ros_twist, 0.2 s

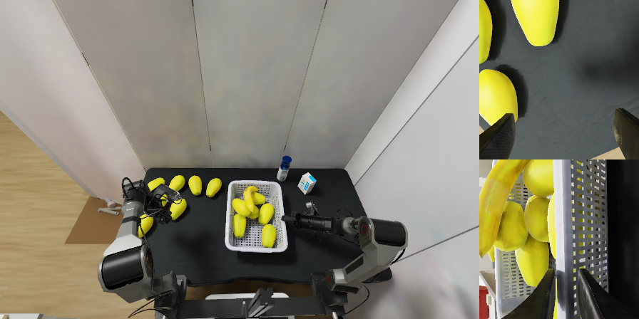R 260 -166 104, 38 77 -52, -3 -55 -83, 14. L 247 366 181, 7 -4 -100, -51 -86 0, 77. Camera -125 70 977, 64 -3 -76, -2 -100 3

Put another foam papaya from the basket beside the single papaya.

right_twist: {linear: {x: 0.000, y: 0.000, z: 0.000}, angular: {x: 0.00, y: 0.00, z: 0.00}}
right_gripper: {position: 0.005}
left_twist: {linear: {x: -0.004, y: -0.142, z: 0.000}, angular: {x: -0.20, y: -0.02, z: -0.01}}
left_gripper: {position: 0.078}
